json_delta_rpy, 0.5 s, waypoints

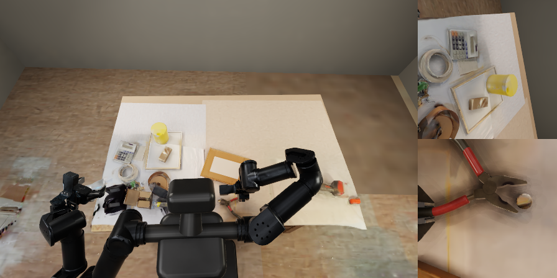R 235 -250 23, 1 0 -100, 100 1 1, 11. L 254 440 277, 74 -30 -60, -38 -93 0, 107. Camera -138 -41 1308, 51 -3 -86, -4 -100 2

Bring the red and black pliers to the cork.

{"right": {"position": {"x": 2.1, "y": 4.6, "z": -6.8}, "rotation": {"roll": 0.1, "pitch": 0.3, "yaw": -0.2}, "grip": 0.00}}
